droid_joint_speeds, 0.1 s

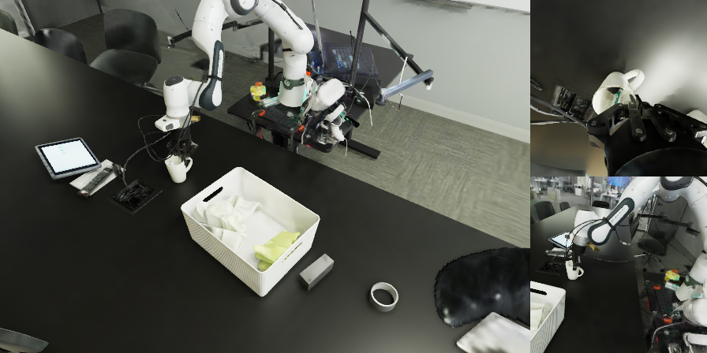R joints -40 46 32 -105 -29 151 -27, 667 -90 99, 16 10 -98, -55 84 0, 7. Camera 1337 848 1061, -57 -44 -69, -61 79 0

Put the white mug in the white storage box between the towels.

[0.02, 0.01, -0.03, 0.03, -0.04, 0.06, 0.04, 1.00]
